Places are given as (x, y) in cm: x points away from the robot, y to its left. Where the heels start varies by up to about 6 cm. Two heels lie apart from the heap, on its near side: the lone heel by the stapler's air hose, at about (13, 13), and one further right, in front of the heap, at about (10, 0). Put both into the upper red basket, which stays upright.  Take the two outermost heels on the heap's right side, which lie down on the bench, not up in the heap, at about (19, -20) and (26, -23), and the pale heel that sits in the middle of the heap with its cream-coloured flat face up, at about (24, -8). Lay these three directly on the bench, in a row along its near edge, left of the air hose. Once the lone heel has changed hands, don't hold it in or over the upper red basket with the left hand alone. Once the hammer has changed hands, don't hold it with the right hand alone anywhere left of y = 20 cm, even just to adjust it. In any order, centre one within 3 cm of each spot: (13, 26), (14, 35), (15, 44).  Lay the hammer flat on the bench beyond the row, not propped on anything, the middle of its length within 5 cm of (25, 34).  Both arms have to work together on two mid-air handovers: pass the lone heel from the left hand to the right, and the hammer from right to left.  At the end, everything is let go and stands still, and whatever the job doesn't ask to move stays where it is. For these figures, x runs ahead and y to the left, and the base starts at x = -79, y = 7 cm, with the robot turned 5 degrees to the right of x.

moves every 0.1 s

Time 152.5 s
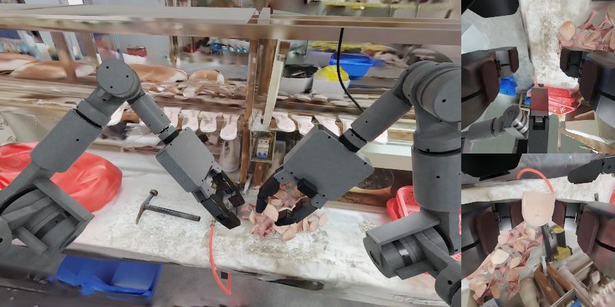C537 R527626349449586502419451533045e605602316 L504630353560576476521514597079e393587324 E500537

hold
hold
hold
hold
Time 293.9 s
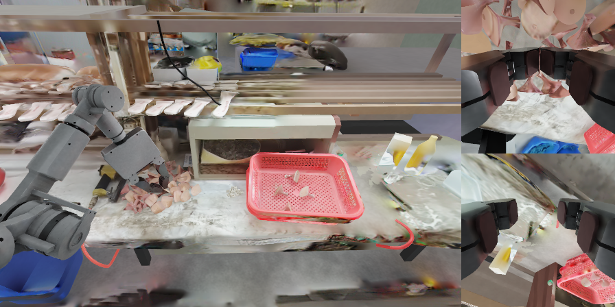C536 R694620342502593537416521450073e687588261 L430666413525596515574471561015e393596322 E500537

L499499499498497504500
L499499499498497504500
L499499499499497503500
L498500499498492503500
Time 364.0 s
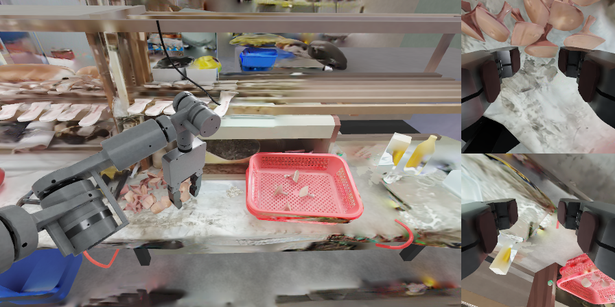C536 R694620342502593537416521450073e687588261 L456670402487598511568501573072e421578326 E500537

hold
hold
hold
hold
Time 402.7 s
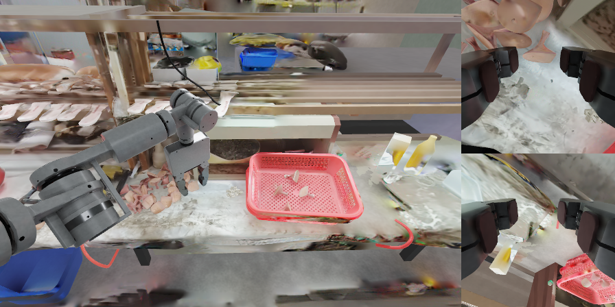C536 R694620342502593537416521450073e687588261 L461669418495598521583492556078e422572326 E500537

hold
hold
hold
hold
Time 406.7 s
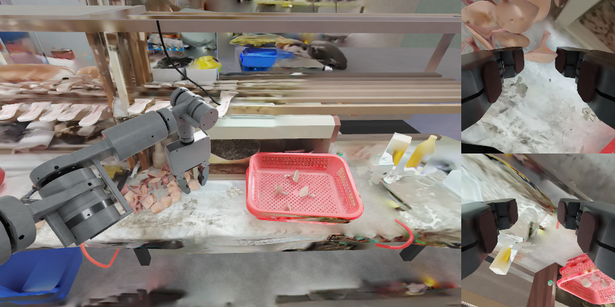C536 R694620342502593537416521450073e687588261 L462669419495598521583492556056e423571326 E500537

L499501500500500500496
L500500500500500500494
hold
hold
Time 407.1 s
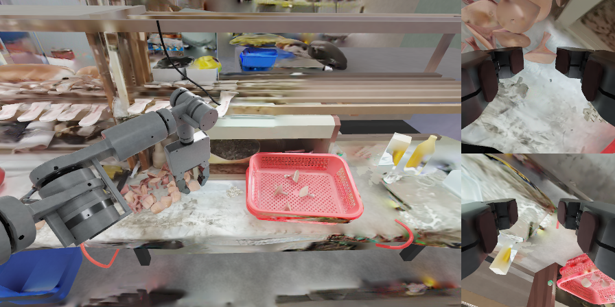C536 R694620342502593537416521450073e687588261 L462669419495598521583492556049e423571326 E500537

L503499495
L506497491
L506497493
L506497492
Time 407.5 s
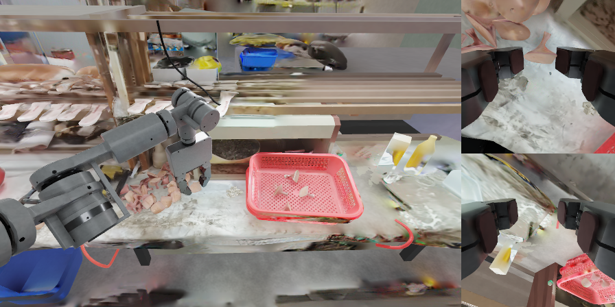C536 R694620342502593537416521450073e687588261 L464668416495598521583492556048e422573326 E500537

L507497490
L505498493
L502484493
L501468492
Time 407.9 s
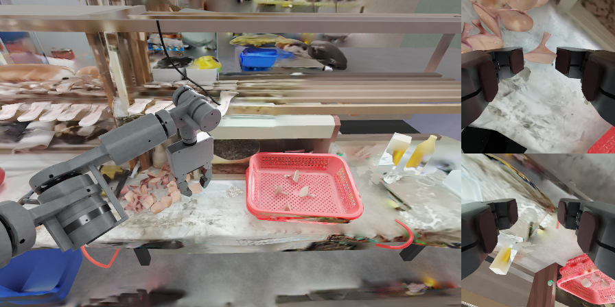C536 R694620342502593537416521450073e687588261 L465663411495598520583493556048e420575326 E500537

L493463488
L484464482501499500500
L475468478501498500500
L471471475501498499500
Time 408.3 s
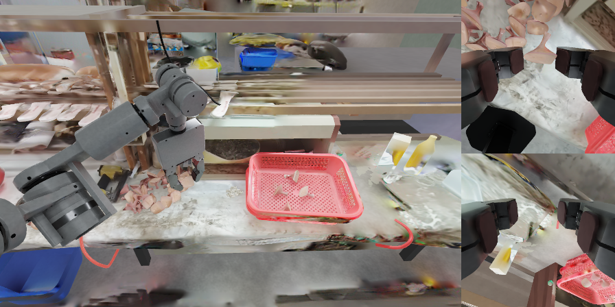C536 R694620342502593537416521450073e687588261 L458648403494598521581492558048e411576328 E500537

L469472474501498499500
L469473474500498500500
L469472474500497500500
L469471474501497500500
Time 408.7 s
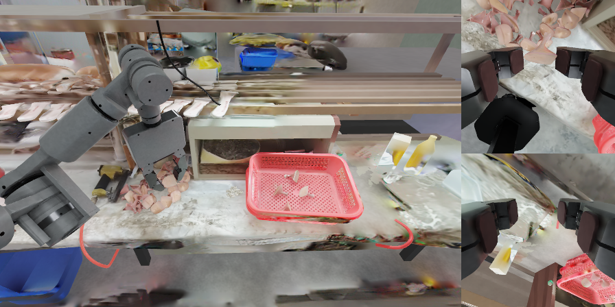C536 R694620342502593537416521450073e687588261 L444636392494598521579492561048e401579328 E500537

L482484486e492507498
L495496498e501506499
hold
hold
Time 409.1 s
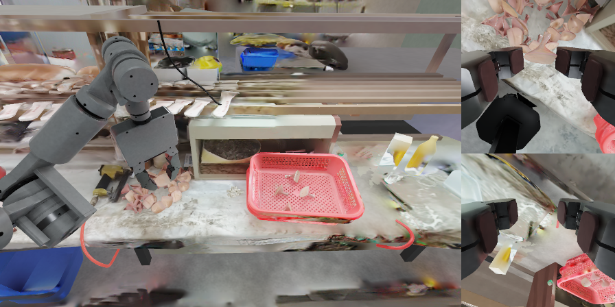C536 R694620342502593537416521450073e687588261 L441633390494597522578491561048e399580328 E500537

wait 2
L500499501e499502500
L498496506502501499500e499503499
L496491512503502498500e499505499
L493486518505503497500e500506498
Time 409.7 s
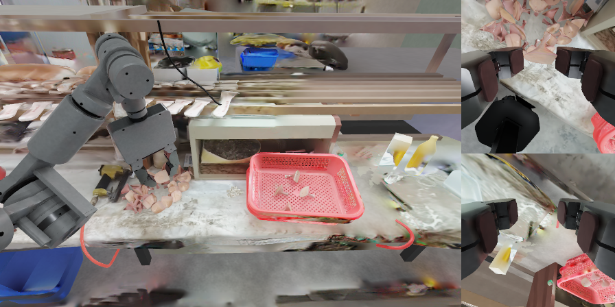C536 R694620342502593537416521450073e687588261 L440631394496597525580488559048e399581327 E500537

L487482523506503496500e500508498
L482480525507503496500e502509497
L476480526507502497500e502509497
L469481526507502497500e503510496
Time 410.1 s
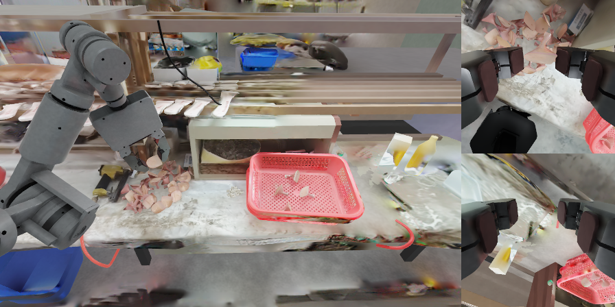C536 R694620342502593537416521450073e687588261 L430622405501594535582479554048e400585326 E500537

L460482524508501498500e503512496
L452486519507499499500e503513495
L444493513506498499500e504513495
L438500506504497500500e505514494
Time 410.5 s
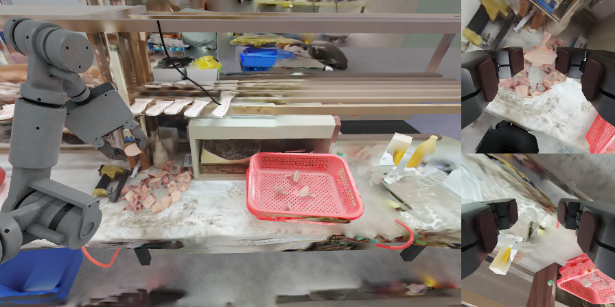C536 R694620342502593537416521450073e687588261 L408617412501590545581473551048e401591324 E500537

L434508497502496501500e506514494
L432516488501496501500e506514493
L433524478499495501500e506515493
L437530469496495501500e507513493
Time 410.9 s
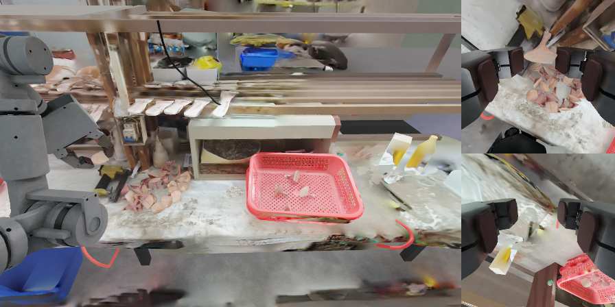C536 R694620342502593537416521450073e687588261 L378624405496589544579476556048e404596321 E500537

L442535461494495501500e507511493
L449538455493495501500e507512493
L457539451492496501500e507512493
L466538450492497500500e507510493
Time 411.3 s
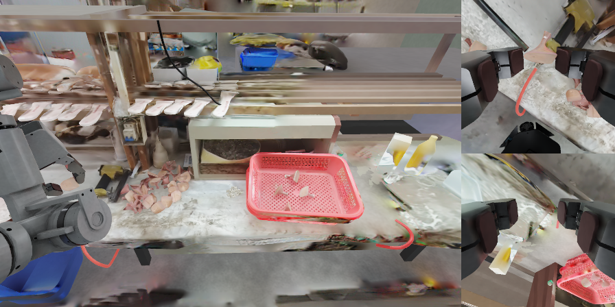C536 R694620342502593537416521450073e687588261 L357640386492594534577484562048e406601318 E500537

L474535452492497499500e507508494
L481531456493497499500e506507495
L487525463494498499500e505506496
L492518472495499499500e503504497
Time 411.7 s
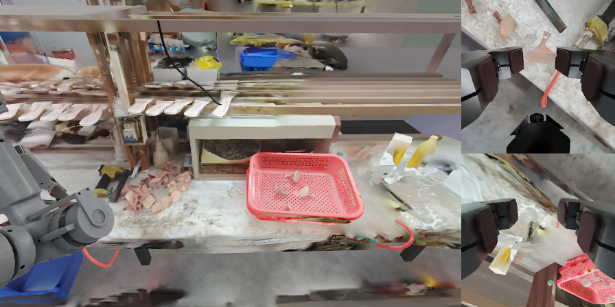C536 R694620342502593537416521450073e687588261 L349652369492597525574489566048e409604316 E500537

L496510484497500499500e501502499
L499504494e501501500
hold
hold
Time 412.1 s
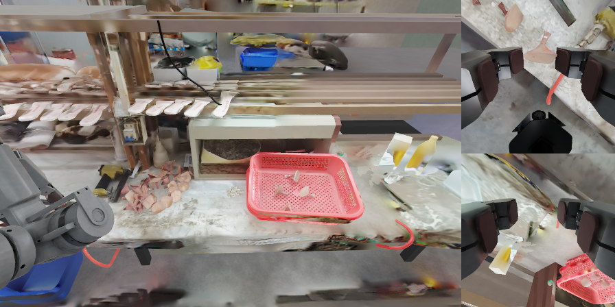C536 R694620342502593537416521450073e687588261 L349654366492597523574490566048e409604316 E500537

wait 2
L500506501
L500512502
L500514502
L499514503
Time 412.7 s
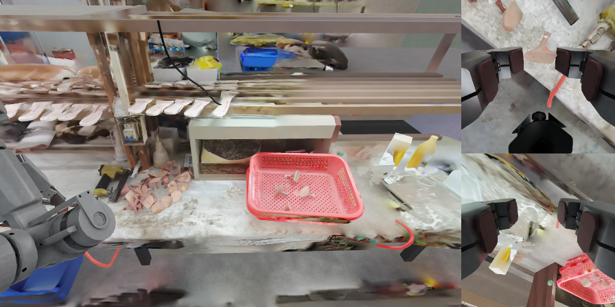C536 R694620342502593537416521450073e687588261 L348658367492597523574490566048e409606315 E500537

L500509501
L500509501
L500512503e497511493
L500514502500499500500e497513492
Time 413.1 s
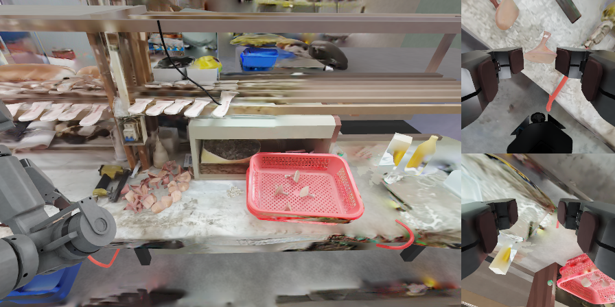C536 R694620342502593537416521450073e687588261 L349662368493597523574490566048e410609313 E500537

L498515501
L500509501
L500509502
L499512503
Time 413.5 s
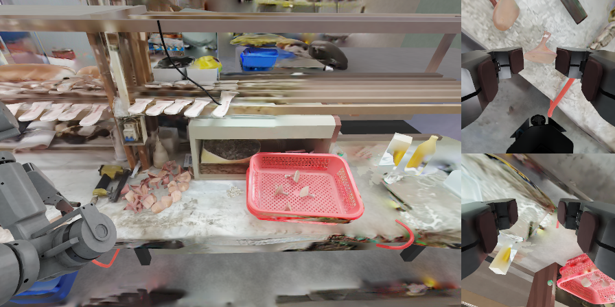C536 R694620342502593537416521450073e687588261 L348666369492597523574490567048e409612311 E500537

L500510501
L501504500499500500532e496505497
L501501500499500500532e495504498
L499500500500500501510
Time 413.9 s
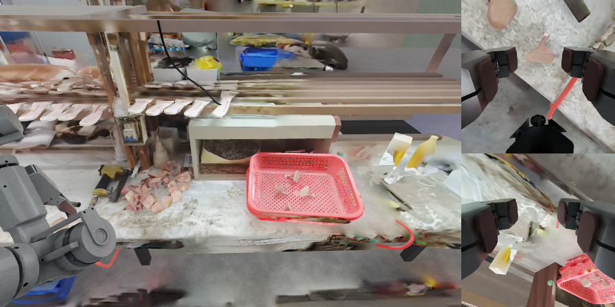C536 R694620342502593537416521450073e687588261 L348668369492597523574490567076e409614310 E500537

hold
L500500500500500500505
hold
hold
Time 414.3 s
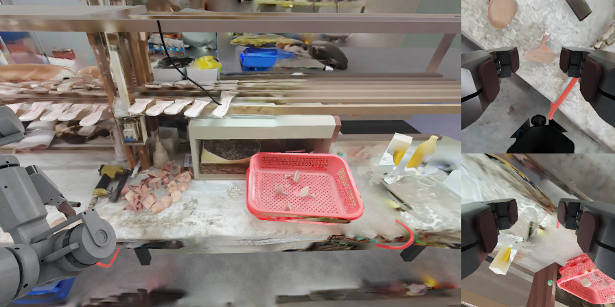C536 R694620342502593537416521450073e687588261 L348669369492597523574491567077e409614310 E500537

hold
hold
hold
hold
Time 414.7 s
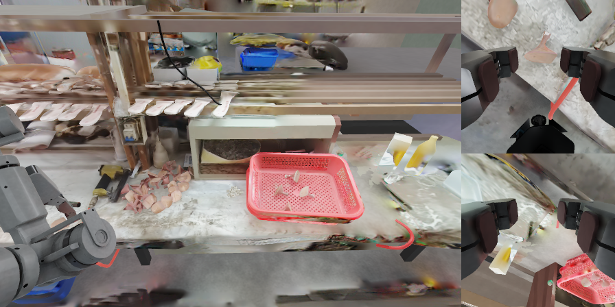C536 R694620342502593537416521450073e687588261 L348669369492597523574491567077e409614310 E500537

hold
hold
hold
hold
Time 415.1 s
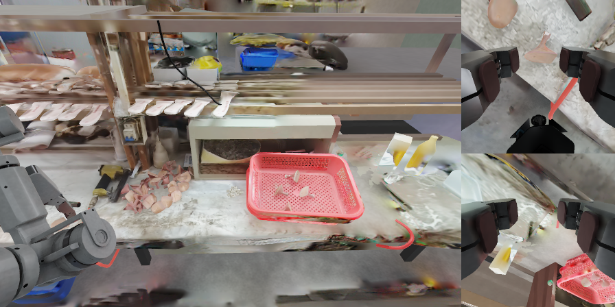C536 R694620342502593537416521450073e687588261 L348669369492597523574491567076e409614310 E500537

hold
hold
hold
hold
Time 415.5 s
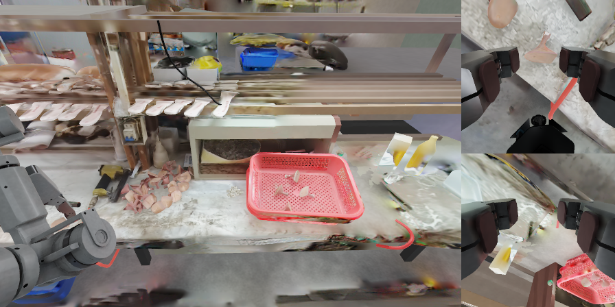C536 R694620342502593537416521450073e687588261 L348669369492597523574491567077e409614310 E500537

hold
hold
hold
hold
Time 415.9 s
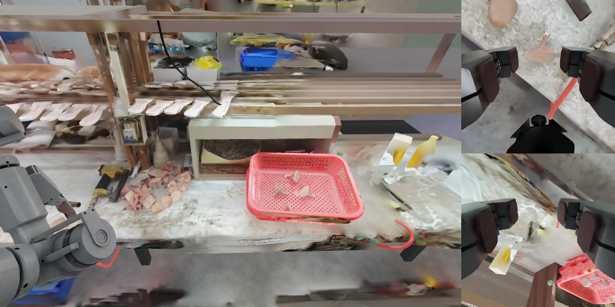C536 R694620342502593537416521450073e687588261 L348669369492597523574491567077e409614310 E500537

hold
hold
hold
hold
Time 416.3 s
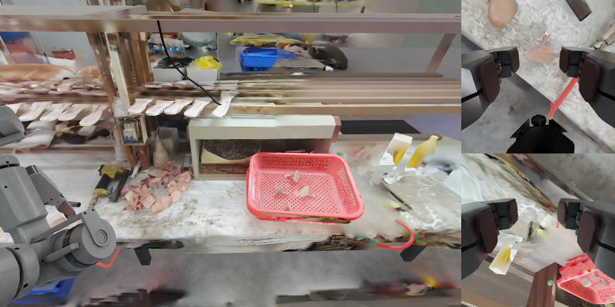C536 R694620342502593537416521450073e687588261 L348669369492597523574491567076e409614310 E500537

hold
hold
hold
hold
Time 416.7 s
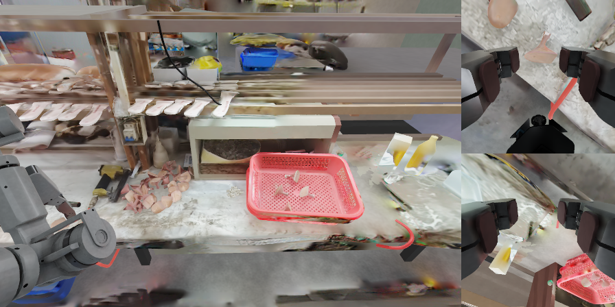C536 R694620342502593537416521450073e687588261 L348669369492597523574491567077e409614310 E500537

hold
hold
hold
hold
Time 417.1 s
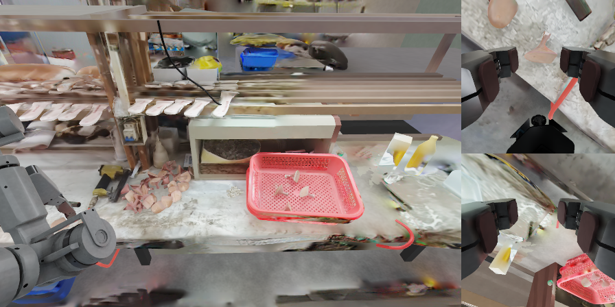C536 R694620342502593537416521450073e687588261 L348669369492597523574491567077e409614310 E500537

hold
hold
hold
hold
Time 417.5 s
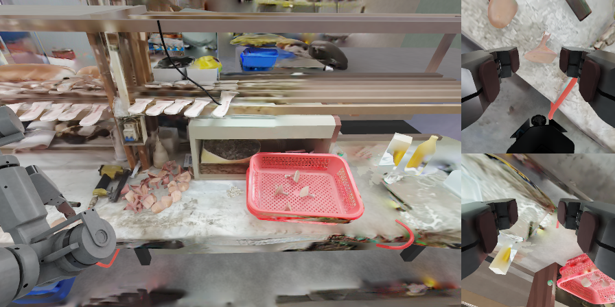C536 R694620342502593537416521450073e687588261 L348669369492597523574491567076e409614310 E500537

hold
hold
hold
hold
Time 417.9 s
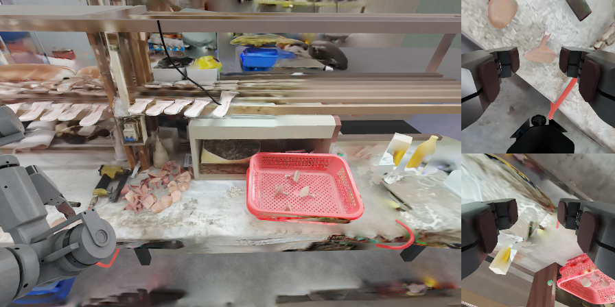C536 R694620342502593537416521450073e687588261 L348669369492597523574491567077e409614310 E500537

hold
L502482495
L503464490
L502458487
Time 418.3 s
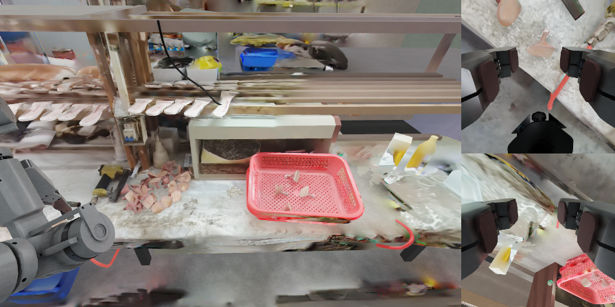C536 R694620342502593537416521450073e687588261 L350660366492597522574491567077e408610313 E500537

L502460483
L502462480
L502463477
L502463476
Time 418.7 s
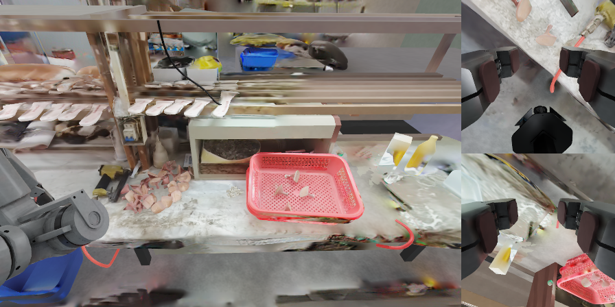C536 R694620342502593537416521450073e687588261 L351644356492597522574491567076e404603317 E500537

L502463476
L500479487
L499494498
hold
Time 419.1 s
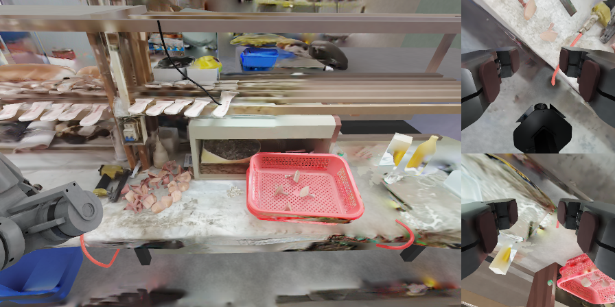C536 R694620342502593537416521450073e687588261 L351636351492597523574490567077e401599320 E500537

hold
hold
hold
hold
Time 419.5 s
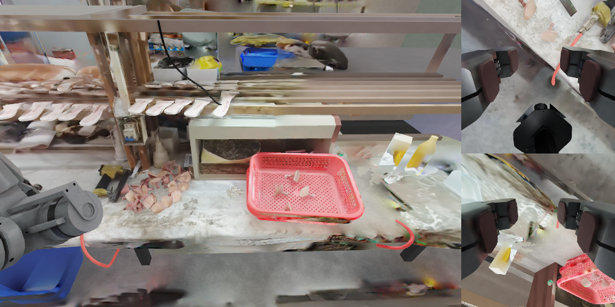C536 R694620342502593537416521450073e687588261 L351636351492597523574490567077e401599320 E500537

hold
hold
hold
hold
